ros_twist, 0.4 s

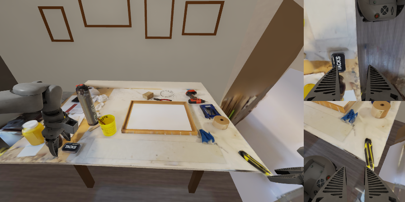R 328 -522 94, 42 22 -88, 44 -90 -1, 54. L 468 491 114, 1 22 -97, -99 10 1, 85. Base. Camera 55 26 661, 84 -1 -54, -1 -100 0

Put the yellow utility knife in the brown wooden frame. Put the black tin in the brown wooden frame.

right_twist: {linear: {x: 0.000, y: 0.000, z: 0.000}, angular: {x: 0.00, y: 0.00, z: 0.00}}
right_gripper: {position: 0.054}
left_twist: {linear: {x: 0.000, y: 0.000, z: 0.000}, angular: {x: 0.00, y: 0.00, z: 0.00}}
left_gripper: {position: 0.085}
cmd_vel: {linear: {x: 0.049, y: -0.011}, angular: {z: 0.012}}
